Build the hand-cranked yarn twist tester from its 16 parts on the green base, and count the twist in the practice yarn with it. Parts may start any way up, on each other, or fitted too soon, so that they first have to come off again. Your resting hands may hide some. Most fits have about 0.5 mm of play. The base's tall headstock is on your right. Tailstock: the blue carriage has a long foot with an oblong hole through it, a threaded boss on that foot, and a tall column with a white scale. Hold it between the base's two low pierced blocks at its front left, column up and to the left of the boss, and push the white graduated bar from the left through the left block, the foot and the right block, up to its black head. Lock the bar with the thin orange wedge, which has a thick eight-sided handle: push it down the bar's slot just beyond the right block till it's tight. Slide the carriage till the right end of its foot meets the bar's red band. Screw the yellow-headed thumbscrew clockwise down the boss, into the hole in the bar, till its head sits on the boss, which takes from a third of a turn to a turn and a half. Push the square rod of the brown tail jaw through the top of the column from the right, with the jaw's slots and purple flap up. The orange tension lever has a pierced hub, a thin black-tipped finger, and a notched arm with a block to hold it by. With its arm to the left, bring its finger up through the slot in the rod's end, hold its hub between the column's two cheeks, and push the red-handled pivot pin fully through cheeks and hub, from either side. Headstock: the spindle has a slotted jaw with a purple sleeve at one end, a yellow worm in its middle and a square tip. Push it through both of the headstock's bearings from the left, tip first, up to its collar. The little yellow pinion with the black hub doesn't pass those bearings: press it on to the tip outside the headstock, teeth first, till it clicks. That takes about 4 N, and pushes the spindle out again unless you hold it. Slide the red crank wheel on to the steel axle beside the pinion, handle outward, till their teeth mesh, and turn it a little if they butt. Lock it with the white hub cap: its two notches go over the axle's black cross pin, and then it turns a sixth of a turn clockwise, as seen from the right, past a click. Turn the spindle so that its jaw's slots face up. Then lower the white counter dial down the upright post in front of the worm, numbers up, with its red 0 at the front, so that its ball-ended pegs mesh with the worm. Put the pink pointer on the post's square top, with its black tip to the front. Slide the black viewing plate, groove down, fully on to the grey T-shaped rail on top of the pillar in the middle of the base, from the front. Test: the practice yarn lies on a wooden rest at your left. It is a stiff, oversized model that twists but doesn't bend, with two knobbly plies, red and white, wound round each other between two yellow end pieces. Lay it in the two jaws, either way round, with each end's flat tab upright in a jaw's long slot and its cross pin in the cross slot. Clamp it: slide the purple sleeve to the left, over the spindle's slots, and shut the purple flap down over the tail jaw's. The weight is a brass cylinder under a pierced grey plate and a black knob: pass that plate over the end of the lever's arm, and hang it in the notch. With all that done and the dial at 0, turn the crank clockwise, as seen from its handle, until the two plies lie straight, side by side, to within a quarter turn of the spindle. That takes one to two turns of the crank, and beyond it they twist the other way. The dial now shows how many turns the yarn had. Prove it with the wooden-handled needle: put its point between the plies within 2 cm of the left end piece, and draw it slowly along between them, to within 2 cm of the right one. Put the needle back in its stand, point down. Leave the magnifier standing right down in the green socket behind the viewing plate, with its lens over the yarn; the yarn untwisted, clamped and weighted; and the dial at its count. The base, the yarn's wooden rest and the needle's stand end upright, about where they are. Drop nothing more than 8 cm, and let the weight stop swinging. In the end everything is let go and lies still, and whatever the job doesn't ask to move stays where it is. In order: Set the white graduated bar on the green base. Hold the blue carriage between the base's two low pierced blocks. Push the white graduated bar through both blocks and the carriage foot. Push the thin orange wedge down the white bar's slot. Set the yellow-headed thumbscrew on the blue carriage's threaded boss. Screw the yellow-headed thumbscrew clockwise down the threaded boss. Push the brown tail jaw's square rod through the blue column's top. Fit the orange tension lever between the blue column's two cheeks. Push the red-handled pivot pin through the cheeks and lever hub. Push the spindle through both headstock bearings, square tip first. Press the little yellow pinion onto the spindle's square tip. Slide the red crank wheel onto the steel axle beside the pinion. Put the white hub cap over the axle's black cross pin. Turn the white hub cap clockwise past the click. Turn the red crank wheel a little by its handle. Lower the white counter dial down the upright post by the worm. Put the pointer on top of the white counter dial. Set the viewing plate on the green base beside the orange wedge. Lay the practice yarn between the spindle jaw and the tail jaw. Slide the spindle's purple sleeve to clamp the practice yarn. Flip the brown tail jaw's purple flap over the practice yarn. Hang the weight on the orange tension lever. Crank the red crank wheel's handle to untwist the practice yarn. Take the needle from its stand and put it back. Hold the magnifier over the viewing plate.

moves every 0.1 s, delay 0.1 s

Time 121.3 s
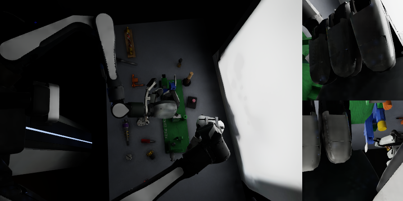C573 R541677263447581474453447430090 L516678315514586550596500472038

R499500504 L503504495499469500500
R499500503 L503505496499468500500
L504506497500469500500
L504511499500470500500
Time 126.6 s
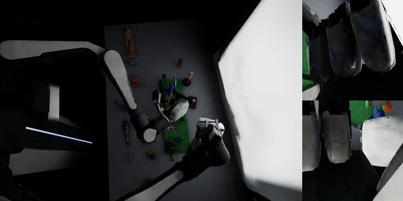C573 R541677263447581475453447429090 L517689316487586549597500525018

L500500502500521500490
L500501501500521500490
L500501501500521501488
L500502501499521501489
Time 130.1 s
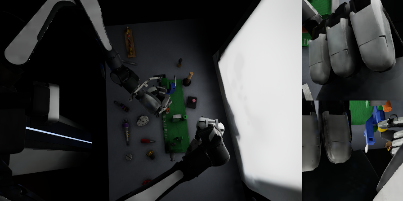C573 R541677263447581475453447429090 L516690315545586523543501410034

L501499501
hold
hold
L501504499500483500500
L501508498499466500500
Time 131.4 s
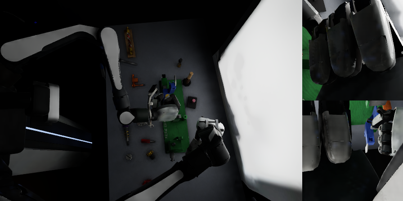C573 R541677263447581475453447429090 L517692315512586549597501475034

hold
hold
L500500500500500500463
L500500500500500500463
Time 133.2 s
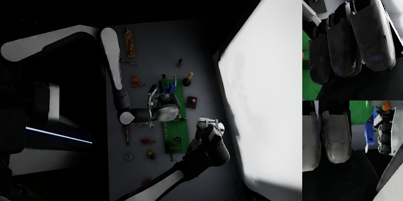C573 R541677263447581475453447429090 L517692315511586549597501477020

L500501499500483500490
L500501497500483500490
L500501497500482500490
L499501497500482500490
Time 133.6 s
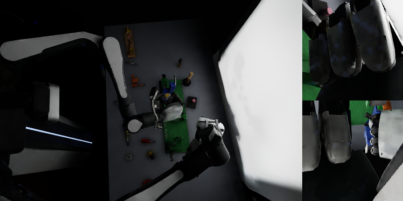C573 R541677263447581475453447429090 L517692316498586551600501503020

L499500497500483500490
L500500497500483500490
L499500497499482500490
L499500498499482500490
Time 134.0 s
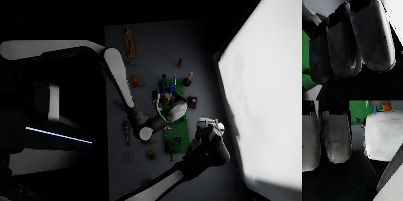C573 R541677263447581475453447429090 L517692316488586549597501523020

L499501498500489500490
L499501497500496500490
L499500498
L500500498
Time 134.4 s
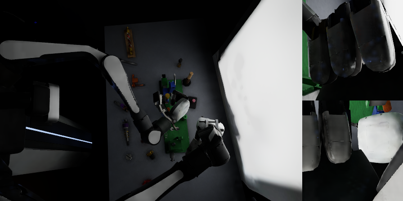C573 R541677263447581475453447429090 L517691316482586547593501535020

hold
hold
hold
hold
L499501500
hold
L500500502
hold
L500500502
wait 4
L500500500500508500490
L500500500500515500490
L500501501500519500490
L500500503500519500490
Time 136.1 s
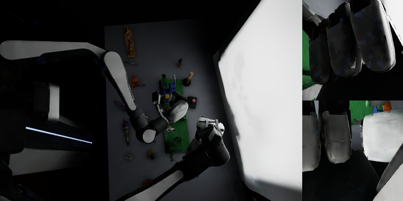C573 R541677263447581475453447429090 L517692315488587549597501523020

L500500503501520500490
L500500503501520500490
L500501503500520500490
L501500503500519500490
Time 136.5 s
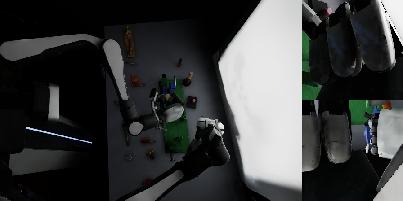C573 R541677263447581475453447429090 L517692315502586551600500496020

L501500504500519501490
L501500504500519500490
L501500503500520500490
L500500503501520500490
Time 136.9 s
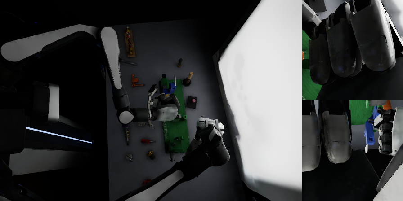C573 R541677263447581475453447429090 L517692315515586548596500471020

L501500504501512500490
L501500504500504500490
L501500503
L501500502
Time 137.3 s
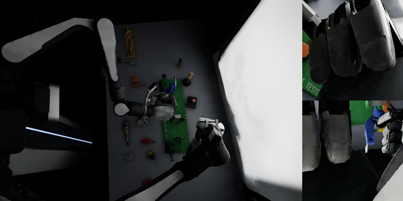C573 R541677263447581475453447429090 L517692315521586546590500457020

L501500502
L501500502
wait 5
L500500502
L500500502
L500500502
L500500502
L500500502
L500500502
hold
hold
L500500501501508501490
L501500501501516501490
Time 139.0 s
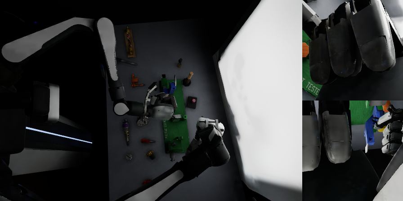C573 R541677263447581475453447429090 L517692315522586545589500455020

L501500502500519500490
L501500502500520500490
L501500502501520501490
L500500501502520502490
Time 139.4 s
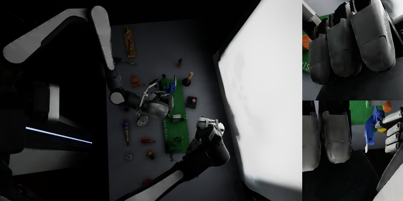C573 R541677263447581475453447429090 L517692315533586538576500435020

L500499501502520502490
L500499501502520501490
L500499500502520500490
L500500500502520499490
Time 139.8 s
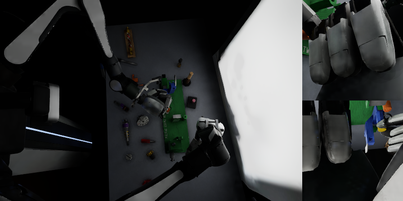C573 R541677263447581475453447429090 L517692316540587528555501417020

L500500500503513499490
L501499501503505499490
hold
hold
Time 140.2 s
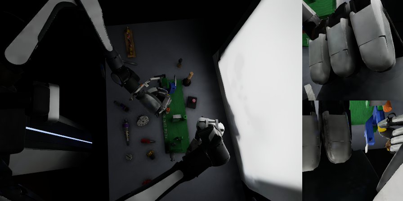C573 R541677263447581475453447429090 L517692316544587523543502410020

hold
L500500499500500500524
L500500499500500500524
L500500499500500500518
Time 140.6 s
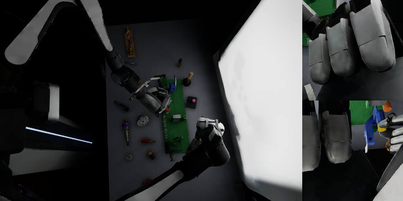C573 R541677263447581475453447429090 L517692316544587523543502410023

L499499496500501500511
L498500495500501500508
L499500496499500500506
L499500497499500500505
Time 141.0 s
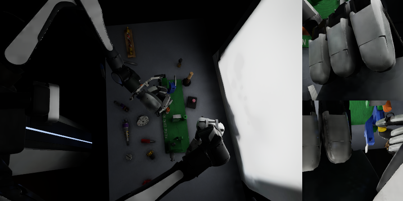C573 R541677263447581475453447429090 L517692317544586525544503410033

L499500498
L499500498
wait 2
L501499500500482499500
L502498501500464497500
L497503493495454500500
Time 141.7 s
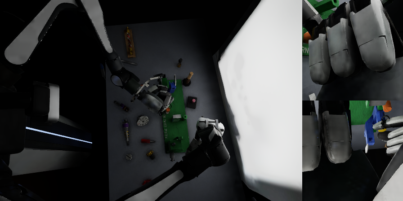C573 R541677263447581475453447429090 L519690319544583533556504417034

L493507489495451502500
L493507486495453502500
L496504487496455500500
L499501490499456499500
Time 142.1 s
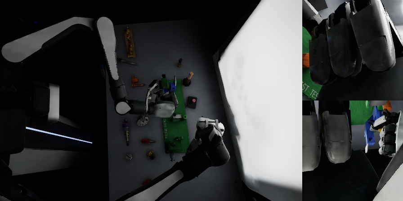C573 R541677263447581475453447429090 L517692319515586549595502468034

L500500492500455499500
L500500492500455499500
L500499493500454499500
L500500495500472499500
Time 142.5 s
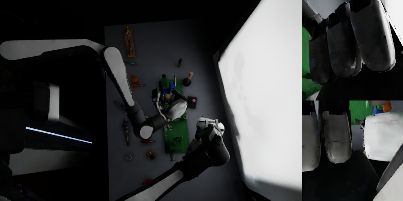C573 R541677263447581475453447429090 L517692318485586549596501527034

L499500496500486499500
L499500498500495500500
hold
hold
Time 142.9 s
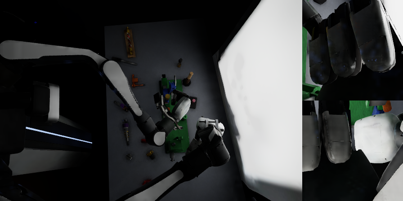C573 R541677263447581475453447429090 L517692316477586545590501544034

hold
hold
hold
L500500500500500500464
L500500500500500500464
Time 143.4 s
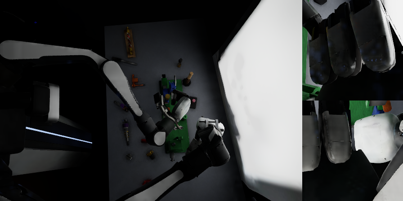C573 R541677263447581475453447429090 L517692316477586545590501544029

L500500500500500500479
L501500500500500500484
L500500500500500500484
L500500500500500500484
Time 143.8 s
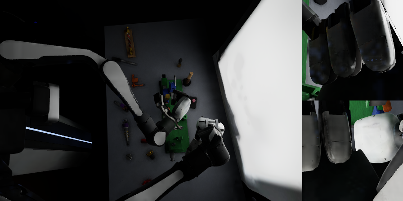C573 R541677263447581475453447429090 L517692316477586545590501545020

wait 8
L500500500500509500490
L501500500500517500490
L500501500500521500490
L500501500500521500490
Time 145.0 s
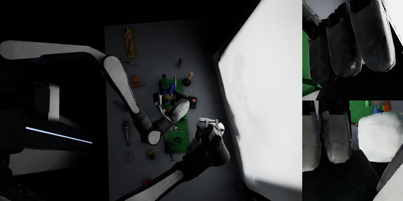C573 R541677263447581475453447429090 L517692316483586549595500532020

L500501500500521500490
L500501501499522501490
L500501501499522501490
L500501501499521501490
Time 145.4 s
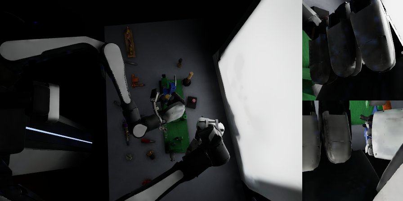C573 R541677263447581475453447429090 L517692316498585552600500504020

L500501501500521501490
L501501501500522500490
L501501501500522500490
L500501501499521501490
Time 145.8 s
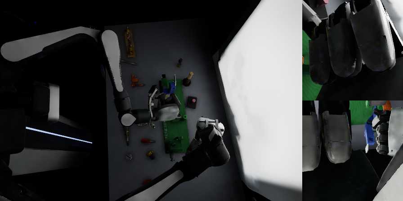C573 R541677263447581475453447429090 L517692316513585551597500476020

L500501500499521502490
L501501500500522501490
L501501501500522501490
L500500501500522502490
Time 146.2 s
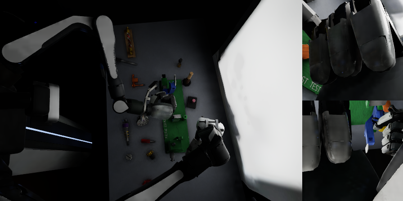C573 R541677263447581475453447429090 L517692316526586545586500450020

L500500501500522502490
L500501501501521502490
L500501501502521502490
L499501501502522502490
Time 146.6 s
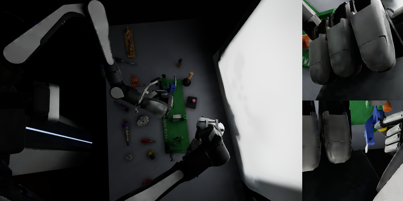C573 R541677263447581475453447429090 L517692316536586535569501427020

L499501500502522502490
L499500501503522502490
L499500502503513501490
L499500502504505499490
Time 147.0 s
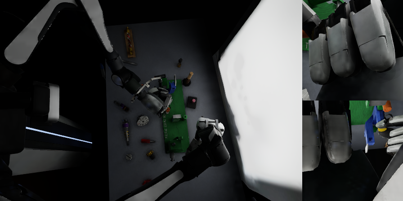C573 R541677263447581475453447429090 L518692316542587524547502412020

hold
hold
hold
hold
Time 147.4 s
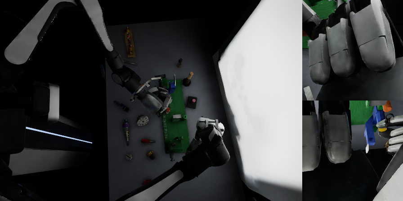C573 R541677263447581475453447429090 L517692316543587524545503411020

L500501500501501500524
L500501500500501500524
L500501500500500501518
L500500501499499501511
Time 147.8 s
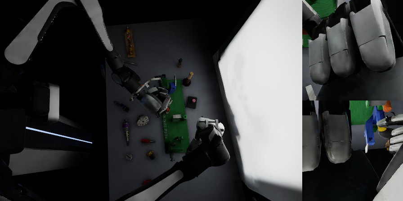C573 R541677263447581475453447429090 L517692316544587525543504410028

L500500500499499500508
L501499500500500499506
L500499500500500500505
L500500500
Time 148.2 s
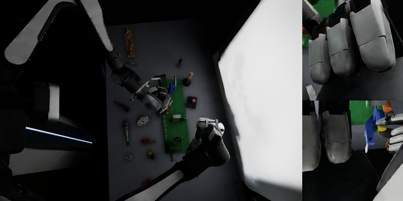C573 R541677263447581475453447429090 L517692316543587525544504410034

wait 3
L500500502499482498500
L501500504499464496500
L496505496495455499500
L492508488495453501500
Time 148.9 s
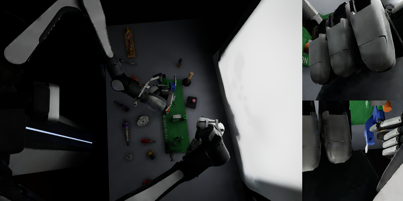C573 R541677263447581475453447429090 L519691321538583540569503428034

L493506484495455501500
L497503486497457500500
L499501489499456499500
L499501490500456499500
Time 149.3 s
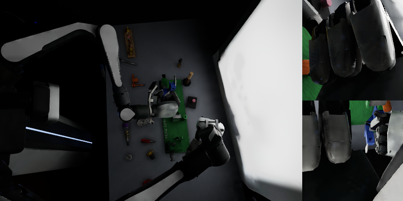C573 R541677263447581475453447429090 L517692319508586551598502483034

L499500491500456499500
L500500492500455499500
L500499493500472499500
L499500495500487499500
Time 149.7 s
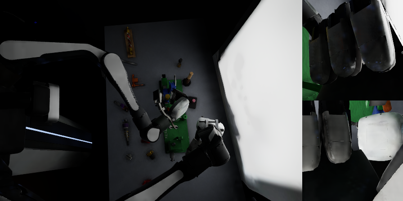C573 R541677263447581475453447429090 L517692318480586548593501537034

L499500496500496499500
L499501498
hold
hold
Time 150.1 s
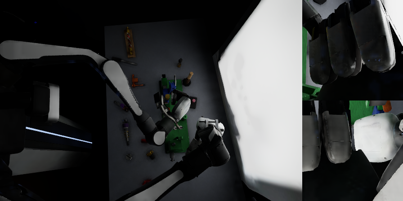C573 R541677263447581475453447429090 L517692317478586546590500543034

hold
L500500500500500500464
L500500500500500500464
L500500500500500500479
L500500500500500500484
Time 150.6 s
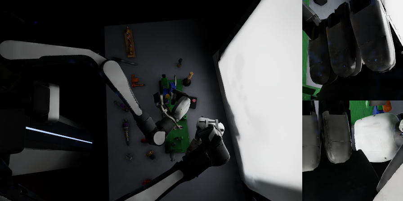C573 R541677263447581475453447429090 L517692317477586546590500544020

L500500500500501500484
L500500500500501500484
hold
hold
hold
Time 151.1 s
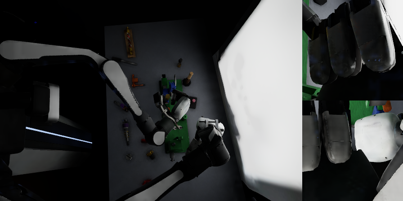C573 R541677263447581475453447429090 L517692317478586546590500543020

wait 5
L500500500500508500490
L501500500500516500490
L500501500500520500490
L500501501500521501490
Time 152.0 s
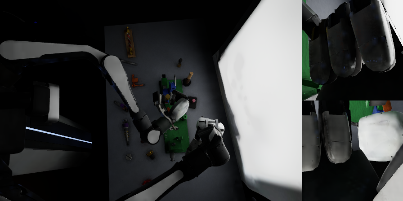C573 R541677263447581475453447429090 L517692317484586549595500531020

L500500501500521501490
L501500501500521500490
L500501502500521500490
L500501502500521501490
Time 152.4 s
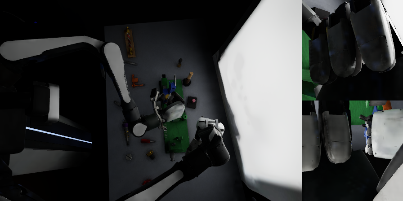C573 R541677263447581475453447429090 L517692317498586552600500504020

L501501501499522501490
L501501502499521501490
L500501502499521501490
L500500502499521500490
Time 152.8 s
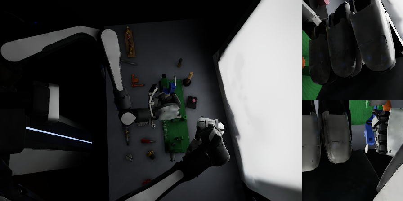C573 R541677263447581475453447429090 L517692317513586550597500475020

L500500502499521500490
L500501502500521501490
L500501502500521501490
L500500502500521500490
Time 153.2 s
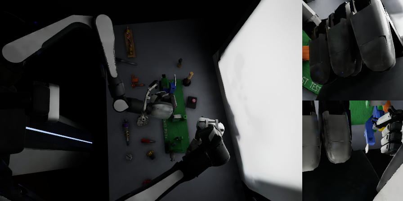C573 R541677263447581475453447429090 L517692317526586543586499449020

L500500502501521500490
L500501502501521501490
L500501503502521501490
L500501502502522501490
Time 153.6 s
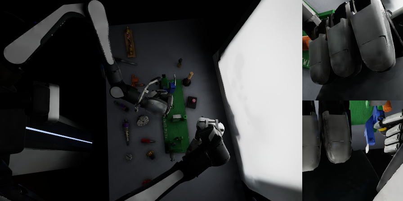C573 R541677263447581475453447429090 L518692317538587533568498427020

L499500502502522500490
L499501503503521500490
L500501502504513499490
L500500502503505499490
